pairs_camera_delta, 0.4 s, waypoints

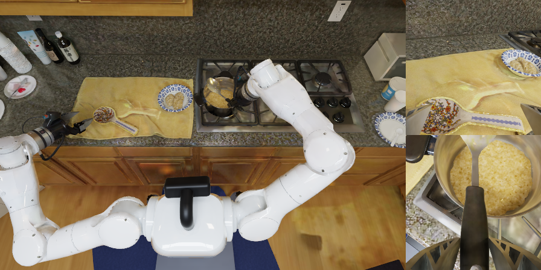R 145 -139 1064, -23 17 96, 83 -47 29, 25. L -512 -84 1030, 45 -50 75, 89 32 -32, 85. Camera 1075, 1 -48 -87

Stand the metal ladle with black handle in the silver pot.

R: position x=+17 y=-7 z=+25 rotation rx=-9.4 ry=+6.5 rz=-1.4 grip=-25 | L: position x=+1 y=+0 z=+0 rotation rx=+0.2 ry=-0.2 rz=-0.7
